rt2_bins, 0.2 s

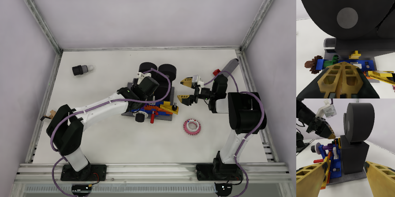R 364 -149 133, 27 96 -9, 96 -28 -5, 79. L 347 32 149, 69 -8 -72, -15 -99 -4, 0. Camera -159 -4 966, 49 2 -87, 0 -100 -2

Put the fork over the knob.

0 128 128 128 128 128 128 37 127 129 122 130 131 129 255
